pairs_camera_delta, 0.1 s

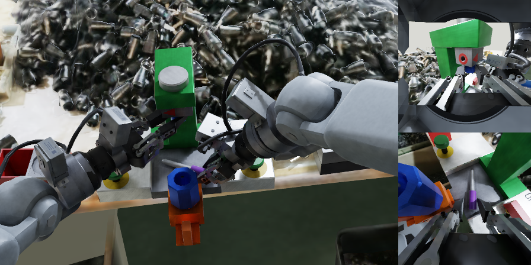R 6 75 1047, -51 37 78, 42 -68 60, 33. L -37 -30 986, 79 -50 36, 61 56 -55, 25. Camera 850, -7 -68 -73

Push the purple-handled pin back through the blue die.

R: position x=+2 y=-1 z=+2 rotation rx=+0.2 ry=+0.4 rz=-0.1 grip=-1 | L: position x=+0 y=+4 z=+4 rotation rx=-0.7 ry=-0.4 rz=+0.4 grip=-25
